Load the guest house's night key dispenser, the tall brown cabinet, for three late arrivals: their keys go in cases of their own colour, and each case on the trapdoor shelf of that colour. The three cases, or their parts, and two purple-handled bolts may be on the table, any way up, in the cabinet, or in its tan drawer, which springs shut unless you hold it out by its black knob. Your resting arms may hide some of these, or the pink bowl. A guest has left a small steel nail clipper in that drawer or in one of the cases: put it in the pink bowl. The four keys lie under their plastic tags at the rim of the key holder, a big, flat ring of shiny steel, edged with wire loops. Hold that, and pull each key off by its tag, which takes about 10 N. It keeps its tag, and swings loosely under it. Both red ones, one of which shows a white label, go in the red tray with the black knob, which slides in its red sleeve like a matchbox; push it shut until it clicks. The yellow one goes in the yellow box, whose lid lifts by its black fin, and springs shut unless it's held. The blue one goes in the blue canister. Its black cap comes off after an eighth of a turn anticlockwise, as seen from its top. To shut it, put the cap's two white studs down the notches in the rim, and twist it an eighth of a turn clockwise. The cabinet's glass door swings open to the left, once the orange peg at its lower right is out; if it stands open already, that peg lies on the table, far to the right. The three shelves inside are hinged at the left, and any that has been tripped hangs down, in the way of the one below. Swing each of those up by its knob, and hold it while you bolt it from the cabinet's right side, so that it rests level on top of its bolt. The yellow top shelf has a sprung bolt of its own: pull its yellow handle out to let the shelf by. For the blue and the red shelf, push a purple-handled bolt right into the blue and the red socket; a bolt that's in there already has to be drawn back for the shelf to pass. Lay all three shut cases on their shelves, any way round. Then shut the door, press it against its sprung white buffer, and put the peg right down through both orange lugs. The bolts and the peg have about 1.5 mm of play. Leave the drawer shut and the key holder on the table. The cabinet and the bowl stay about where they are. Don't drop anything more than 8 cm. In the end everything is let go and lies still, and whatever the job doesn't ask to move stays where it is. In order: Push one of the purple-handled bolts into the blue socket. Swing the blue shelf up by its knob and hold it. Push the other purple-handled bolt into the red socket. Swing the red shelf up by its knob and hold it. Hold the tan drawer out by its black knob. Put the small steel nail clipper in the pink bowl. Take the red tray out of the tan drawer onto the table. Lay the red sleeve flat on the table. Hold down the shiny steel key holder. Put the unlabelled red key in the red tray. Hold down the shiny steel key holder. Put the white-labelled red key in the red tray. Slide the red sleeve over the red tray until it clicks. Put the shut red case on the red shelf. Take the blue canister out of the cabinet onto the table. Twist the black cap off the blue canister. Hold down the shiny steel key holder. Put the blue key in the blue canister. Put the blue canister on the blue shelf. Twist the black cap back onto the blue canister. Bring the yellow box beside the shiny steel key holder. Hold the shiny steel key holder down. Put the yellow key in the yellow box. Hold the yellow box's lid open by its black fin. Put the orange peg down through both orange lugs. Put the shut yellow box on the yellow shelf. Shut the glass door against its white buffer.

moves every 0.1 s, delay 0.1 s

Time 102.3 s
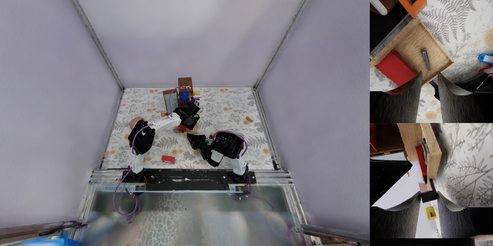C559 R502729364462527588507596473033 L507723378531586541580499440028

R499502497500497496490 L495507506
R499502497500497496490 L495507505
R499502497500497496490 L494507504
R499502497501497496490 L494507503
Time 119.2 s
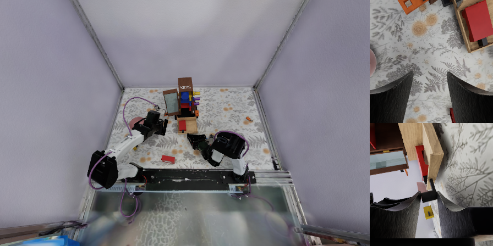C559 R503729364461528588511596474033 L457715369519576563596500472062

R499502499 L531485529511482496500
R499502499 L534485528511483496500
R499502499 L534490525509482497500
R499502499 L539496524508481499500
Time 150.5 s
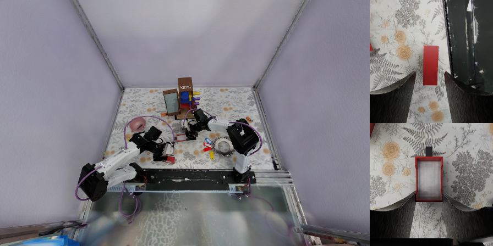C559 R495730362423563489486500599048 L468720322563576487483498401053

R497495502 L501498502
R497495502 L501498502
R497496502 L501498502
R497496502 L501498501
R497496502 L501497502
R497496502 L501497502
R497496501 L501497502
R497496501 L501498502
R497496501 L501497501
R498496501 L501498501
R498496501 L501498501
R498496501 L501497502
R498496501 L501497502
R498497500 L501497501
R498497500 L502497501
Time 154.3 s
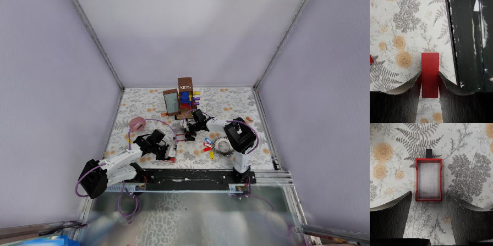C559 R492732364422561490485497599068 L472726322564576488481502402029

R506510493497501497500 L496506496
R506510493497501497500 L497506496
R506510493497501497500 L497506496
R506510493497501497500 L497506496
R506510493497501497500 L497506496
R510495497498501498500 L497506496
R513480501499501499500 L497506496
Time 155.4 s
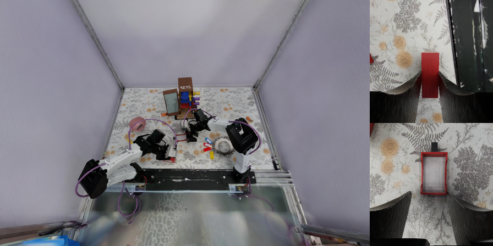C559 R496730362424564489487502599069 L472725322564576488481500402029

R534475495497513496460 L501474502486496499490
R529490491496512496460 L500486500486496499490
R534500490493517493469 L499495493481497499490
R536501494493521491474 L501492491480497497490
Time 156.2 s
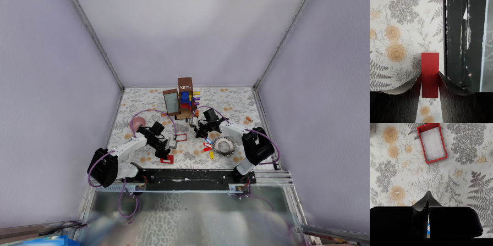C559 R513723359430571505516510598000 L470723323563573472494469405029

R547501494491529488500 L506485493474495493490
R547502493491529488500 L506485493474495493490
R547501493492529488500 L508484494474494493490
R547501493492529488500 L509484496474494493490
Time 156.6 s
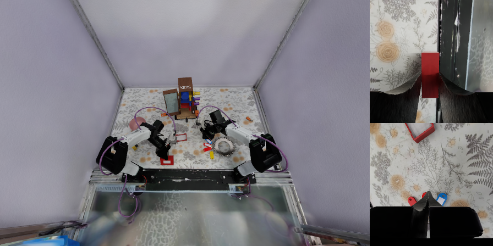C559 R525723358439578515542515590000 L470724322565564460500447415029

R548502492492529488500 L515483499473493493490
R549502492491529488500 L520483502473493494490
R549503490491529488500 L528483506472492494490
R549503490491529488500 L534483509472491494490
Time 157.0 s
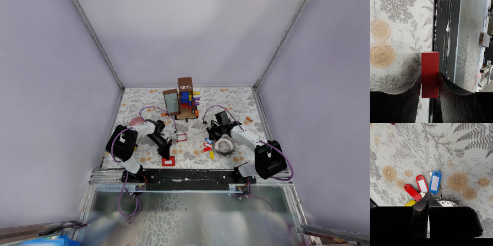C559 R537724356452585524565516575000 L472725322568553449504428430030

R549503488491528487500 L539484512472491495490
R550503487491528487500 L542485513472491495490
R550502487491528487500 L536493512476491495490
R550503486491528487500 L528501510480492495490
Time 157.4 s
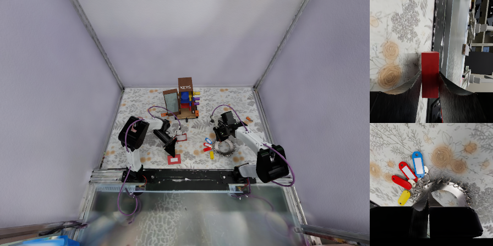C559 R549724354467591527583514554000 L482726326572540443507415449030

R549501487491528487500 L518499506487493496490
R549500487492528487500 L514493506492495495490
R537499489494520490500 L511488507497497495490
R533498490495518491500 L509488506498498496490
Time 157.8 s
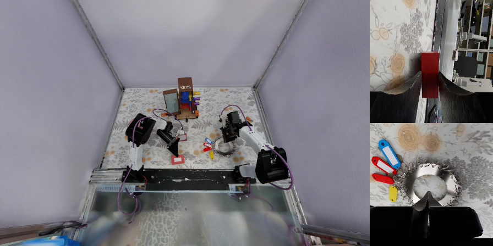C559 R562725352483595525595509530000 L486729327575532442509409460030

R530498491496516491500 L508488505498498496490
R531498491496517491500 L507489504497498496490
R525498493497513492500 L507489503497498496490
R520501494497510494500 L506488503497498497490
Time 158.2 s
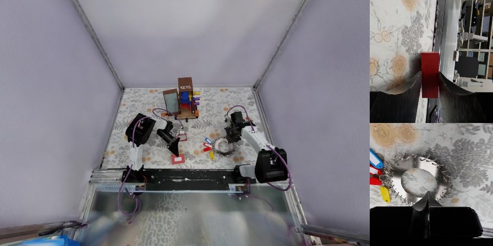C559 R568726350492597523599505516000 L486729328575532442508409460030

R515504494498507495500 L506488502497498497490
R514507495498506495500 L506488502497498497490
R513509494498505495500 L506488501497498497490
R513510496498505495500 L505488501496498497490
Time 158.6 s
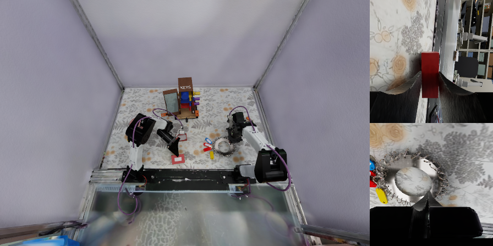C559 R571727349495598522599503510000 L486729328575532442508409460030

R513510498499505496500 L505488501496498497490
R513510498499505496500 L505488501496498497490
R511507499500504496500 L505488500496498497490
R510504499500503496500 L505488500496498497490
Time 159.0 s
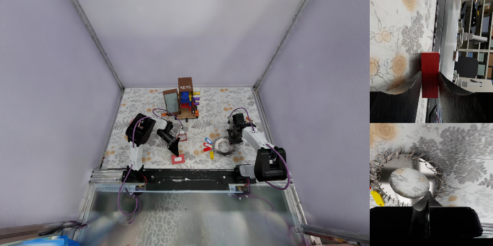C559 R572730348496598520600502508000 L486729328575532442509409460030

R509501500500503496500 L505488500496498497490
R509501499500503496500 L505488500496498497490
R508501499500502496500 L505488500496498497490
R508501499500502497500 L505489500497498497490
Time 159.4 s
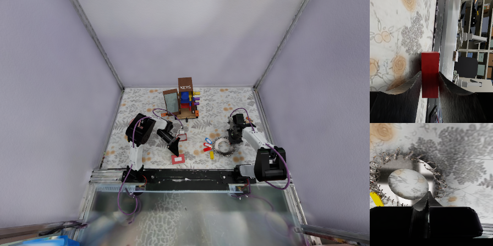C559 R572730348497598521600502507000 L486729328575532442508409460030

R508501499499502497500 L504491501497499498490
R508501499499502497500 L503493501
R508501498499502497500 L502494501
R508501499500502497500 L501496501
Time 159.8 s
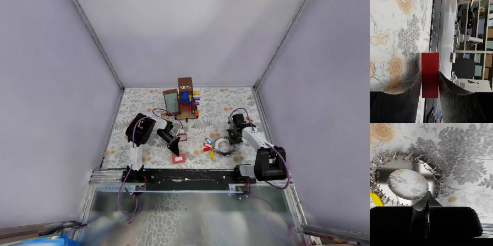C559 R572730348497598520600501507000 L487727328577529443507408463030

R508500499500502497500 L501496501
R508500499500502497500 L501497501
R508500499500502497500 L501497501
R508500499500502497500 L501497501
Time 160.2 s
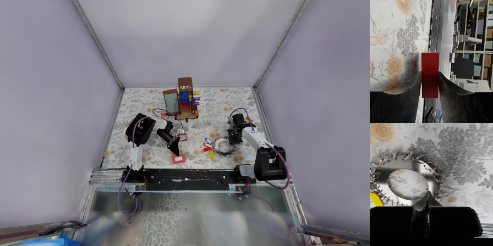C559 R572730349497598520600501507000 L487727328577529443508407463030

R508500499500502497500 L501497501
R507500499500502497500 L501497501
R505500499 L501497502
R503500498 L501498502
R502500498 L501498501
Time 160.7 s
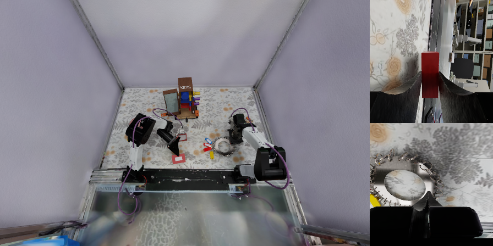C559 R574730349499598520600500505000 L487727328577529443508407464030

R501500498
hold
hold
hold
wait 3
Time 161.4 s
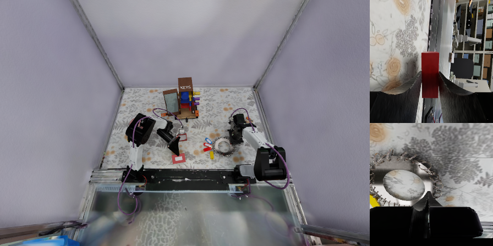C559 R574730348500598520600499505000 L487726328577528443507407463030

hold
hold
hold
hold
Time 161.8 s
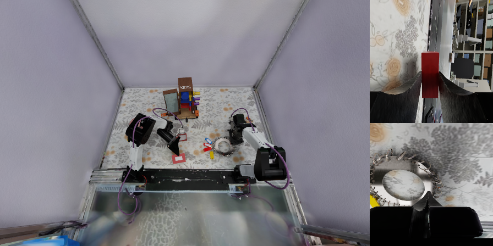C559 R574730348500598520600499505000 L487726328577528443507407463030

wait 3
R497506499 L499504499
R494512498500498500500 L498508497499500501490
R494515495498498500500 L498512496
R495514495497499500500 L497515494498500501490
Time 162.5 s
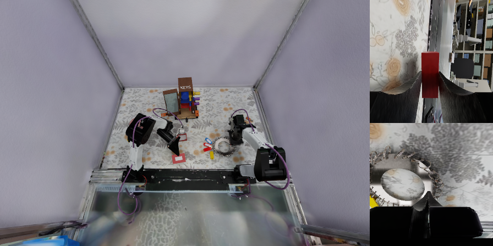C559 R574732347500598519600499505000 L487726328577528443507407463030

R498512495496499500500 L497513494
R499513492495500500500 L497510494
R500514489494499499500 L497507495
R500518485492499499500 L497506495
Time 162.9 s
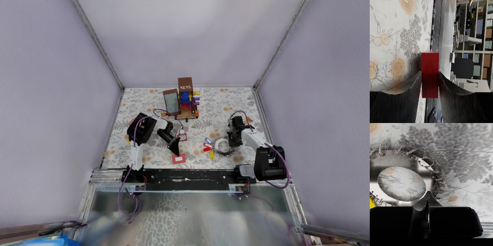C559 R574734345500599517600499505000 L487728328577528442507407464030

R500517485492499499500 L497506495499499501514
R500517485492499499500 L497506495499499501511
R500517485492499499500 L497505495499499501510
R500517485492499499500 L497505495
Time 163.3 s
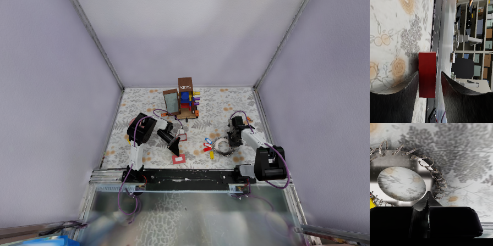C559 R574734345500599517600499505000 L487729328577528443507407464040

R500517485492499499500 L497504495
R500517485492500499500 L497504495
R500517485492500499500 L497504495
R500517485492499499500 L497504495
R500517485492499499500 L496501506500500501500
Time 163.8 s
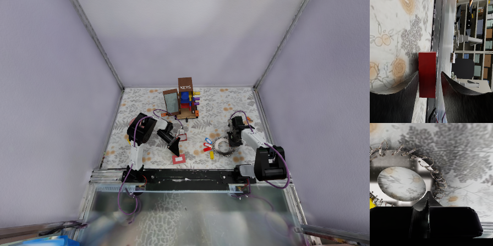C559 R574734345501599517600499505000 L487729328577528443507407464040

R500517485492499499500 L495497518502500500500
R500517485492499499500 L493495524
R500517485492499499500 L489495526
R500517485492499500500 L485492520
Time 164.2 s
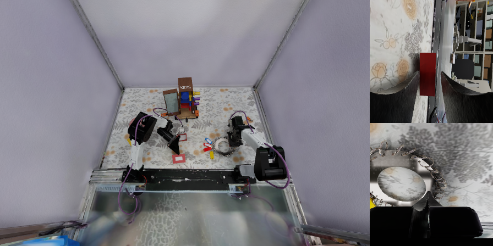C559 R574734345501599517600498505000 L487728332578527444506407463040

R500517485492499499500 L484489514500502503500
R500517485492499499500 L485479511501503503500
R500517485492499499500 L485470509502503503500
R500517485492499500500 L498480502508503506493
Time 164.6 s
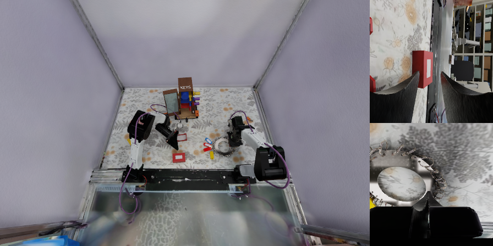C559 R574734345501599517600498505000 L485724337580526445505407463040

R500517485492499500500 L510491495516504508493
R500517485492499500500 L522498495524503509495
R500517485492499500500 L530504497529503509500
R500517485492499500500 L533510507530499510500
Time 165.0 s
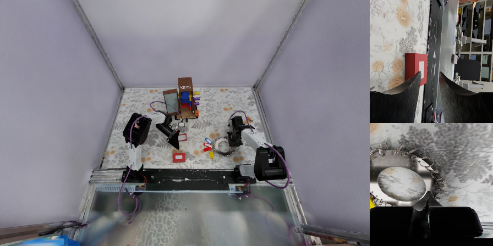C559 R574734345501599517600498505000 L489719335577535446506412453033

R500517485492499500500 L535513516531496510500
R500517485492499500500 L535514520532494510500
R500517485492499500500 L537511521533493509500
R500517485492499500500 L539506523535493507500
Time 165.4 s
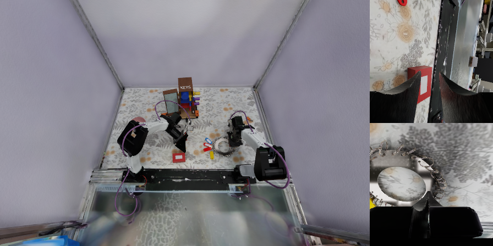C559 R574734345501599517600498505000 L499721333571553454511427433033

R500517485492499500500 L541502525536492505500
R500517485492499500500 L542499528536492504500
R500517485492499500500 L543496529537491503500
R500517485492499500500 L543496529537491503500
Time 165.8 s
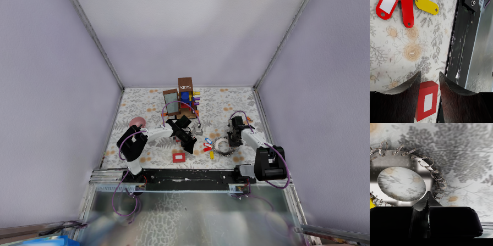C559 R574734345501599517600498505000 L509724332566568469514448416033

R500517485492499500500 L544494531538491503500
R500517485492499500500 L534490533530491500500
R500517485492499500500 L532491533528491499500
R500517485492499500500 L528494532526491500500
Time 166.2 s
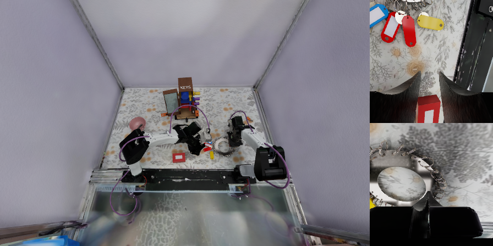C559 R574734345501599517600498505000 L518725332562577486515471405033

R499517485492499500500 L529495530526491500500
R500517485492499499500 L526493525521493499500
R500517485492499499500 L521495525517493497500
R500517485492500500500 L517496526514493496500
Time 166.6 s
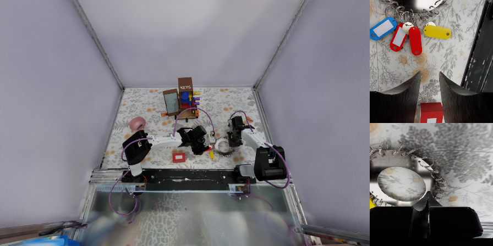C559 R574734345501599517600498505000 L523727333559581499516486402033

R500517486492500500500 L516498526513493496500
R500517486492500500500 L516500523512494496500
R500517486492500500500 L516501521512495496500
R500517486493500500500 L516502519512495496500
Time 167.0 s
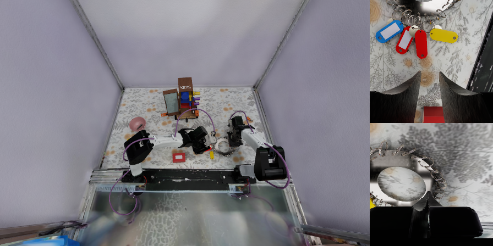C559 R574734345501599517600498505000 L524729336559581504519491402033

R500517486493500500500 L514501518511496496500
R500517486492500500500 L512499517510496497500
R500517486493500500500 L509498517509495497500
R500517486493499500500 L508498517508495497500
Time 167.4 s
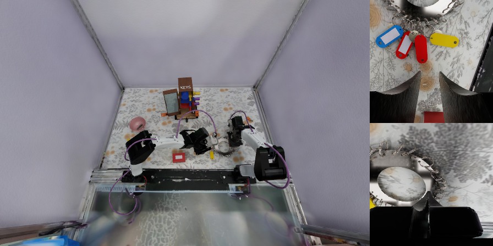C559 R574734345501599517600498505000 L526730336559580506518494402033

R500517486493499500500 L508497517508496497500
R500517486493500500500 L508497516508496497500
R500517486492499500500 L508497516507496497500
R500517486493499500500 L508497516507496497500
R500517486493499500500 L507497516507496497500
R500517486493499500500 L508497516507496497500
R500517486493499500500 L508497516508496497500
R500517486493499500500 L508497516508496497500
R500517486492499500500 L508497516507496497500
R500517486493499500500 L507497516507496497500
R500517486493499500500 L508497516507496497500
R499517486493499500500 L508497516507496497500
R500517486493499500500 L508497516507496497500
R500517486492499500500 L508497516507496497500
R500517486493500500500 L508496516508496497500
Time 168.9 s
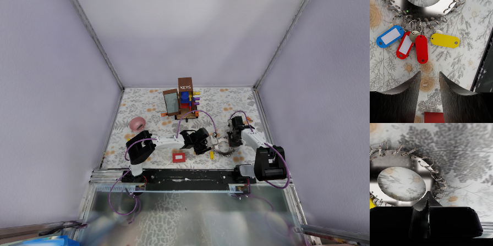C559 R574734345501599517600498505000 L526730336559580507519495402033

R500517486493499500500 L507496514507496497500
R500517486493499500500 L506496511505497497500
R500517486493499500500 L504496508504498498500
R500517486492499500500 L503497507503498498500
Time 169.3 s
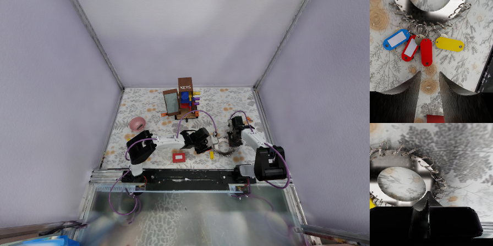C559 R574734345501599517600498505000 L527730338560579511520498402033

R500517486492499500500 L503497507503498499500
R500517486493499500500 L503497506503498499500
R500517486493499500500 L503497506503498499500
R500517486492499500500 L503497506503498499500
R500517486492499500500 L503497506503499499500
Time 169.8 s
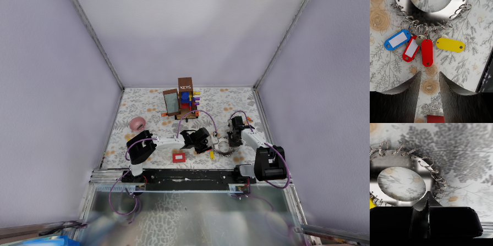C559 R574734345501599517600498505000 L527730338560579512521499402033

R499517486493499500500 L503497506503499499500
R499517486493499500500 L503497505503499499500
R500517486493499500500 L503497505502499499500
R500517486492500500500 L503497505502498499500
R500517486492500500500 L503497505503499499500
R500517486493499500500 L503497505503499499500
R500517486493499500500 L503497506503499499500
R500517486493499500500 L503497505502499499500
R500517486492499500500 L503497505502499499500
R500517486492499500500 L503497505502499499500
R500517486493499500500 L503497505502499499500
R500517486493499500500 L503497505502499499500
R500517486493499500500 L503497505502499499500
R500517486492499500500 L503497505502499499500
R500517486493499500500 L503496505502499498500
R500517486493499500500 L503496504
R500517486492499500500 L503496503
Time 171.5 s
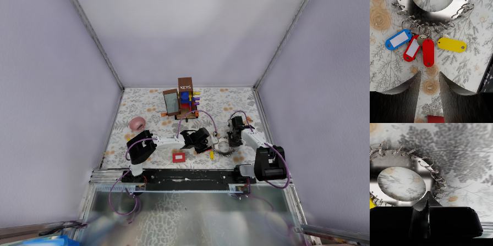C559 R574734345501599517600498505000 L527730339560579513521500402033

R500517486493499500500 L502497503
R500517486493499500500 L502497502
R499517486493499500500 L501497502
R499517486493499500500 L501498502
R500517486492499500500 L501498502
R500517486492500500500 L501498502
R500517486493500500500 L501498502
R500517486493499500500 L501498502
R500517486493500500500 L501498502
R500517486492500500500 L500498501
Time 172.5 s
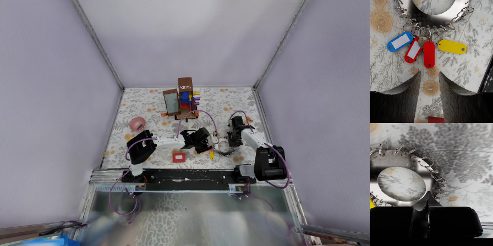C559 R574734345501599517600498505000 L528730339561578513522500402033

R500517486492499500500 L500498501
R500517486493499500500 L500506502500498500500
R500517486493499500500 L500515502500496500500
R500517486493499500500 L500518502500497500500
R500517486493499500500 L498521500499497501500
R500517486493499500500 L495520498
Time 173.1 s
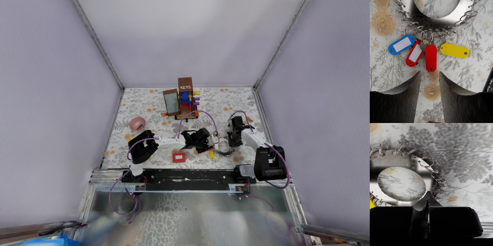C559 R574734345501599517600498505000 L529732341562577515523501403033

R500517486493499500500 L495518497
R500517486493499500500 L500514498
R500517486492499500500 L504512499
R500517486492499500500 L509508500
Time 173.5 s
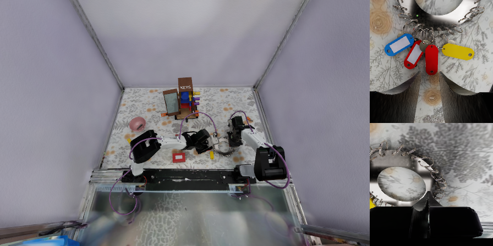C559 R574734345501599517600498505000 L529736341561578515523501403033

R500517486493499500500 L514504501
R500517486493499500500 L510504500
R500517486492499500500 L504504498
R500517486492499500500 L498505496499499502467
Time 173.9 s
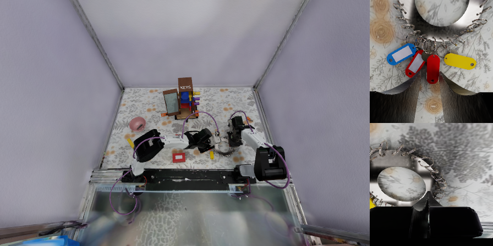C559 R574734345501599517600498505000 L533736343562577516524501403033

R500517486493499500500 L498504495499499502467
R500517486493499500500 L497504496499499502477
R499517486493499500500 L497504496499499502477
R499517486493499500500 L497504496498499502477
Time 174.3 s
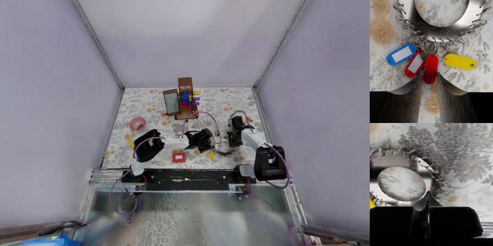C559 R574734345501599517600498505000 L533736343562577516524501403024

R500517486492499500500 L497504496
R500517486493500500500 L497504496
R500517486493500500500 L497501495
R500517486493499500500 L497498496499501502490
R504517486492500500500 L490498497
R509517487493500500500 L484499497
R511517486493500500500 L478499496
R514517487493499499500 L472499495
R517517487493498497500 L466499495499501503490
R520517487493497496500 L460500496498500505490
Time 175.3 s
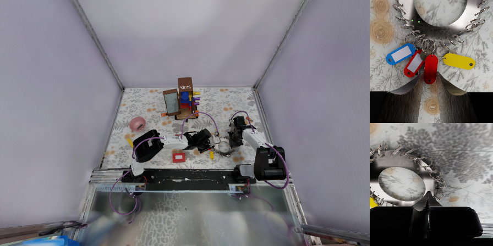C559 R574734345497598517600503503000 L533736342565575516523501403023

R519517487493497494500 L461501498498499507490
R522517487493497493500 L459503500498498508490
R524517487493496491500 L455506501498497510490
R525517487493497491500 L452508502498497511490
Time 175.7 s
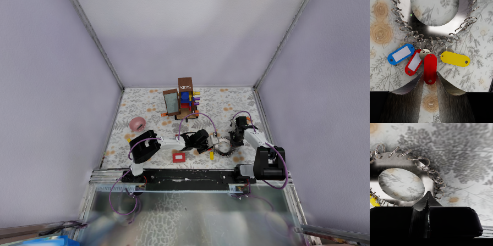C559 R574734345493598517600507502000 L532734341568572515521500402022

R524517487493497490500 L458506502498497510490
R522517487493496490500 L472502500499499506490
R520517487493496490500 L477502497499500504490
R520517487493496490500 L476502497499500504490
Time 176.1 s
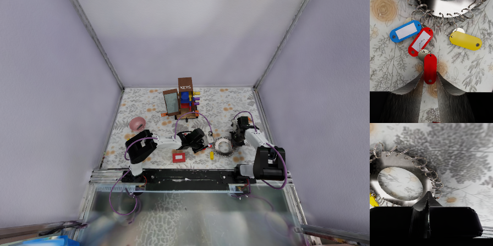C559 R575734345492598517600508503000 L523735342563576516524500403022

R520517487492497490500 L475501497499500504490
R519517487492497490500 L479500498
R519517487492497490500 L482499498
R519517487493497490500 L485499498
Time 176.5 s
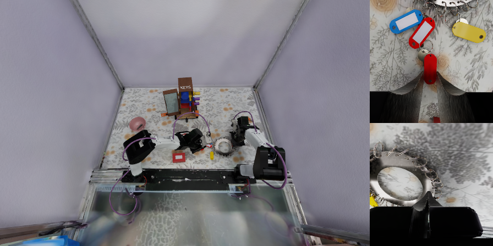C559 R576734345492598517600507503000 L520736342562577516525500403022

R519517487493497490500 L487499498
R519517487493497490500 L487499498
R519517487492497490500 L487499498
R519517487493497490500 L487499498
R519517487493497490500 L487499498
R519517487492497490500 L488499498
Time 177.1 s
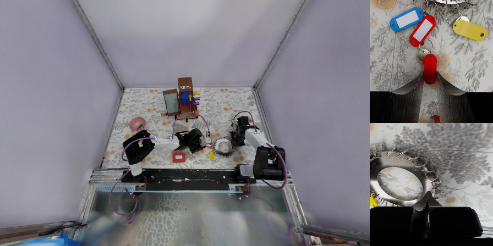C559 R576734345492598517600507503000 L519736342561578516525500403022

R519517487492497490500 L493499498
R519517487493497490500 L498499498
R519517487493497490500 L501498498
R519517487493497490500 L501498498
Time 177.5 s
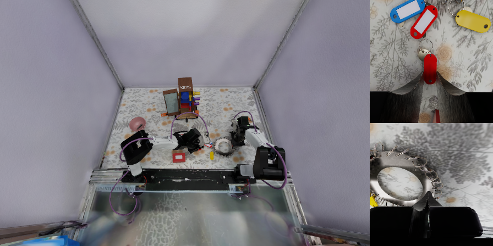C559 R576734345492598517600507503000 L516736342560579516525501403022

R519517487493497490500 L501498498
R519517487493497490500 L502498498
R519517487493497490500 L502498498
R519517487493497490500 L502498499
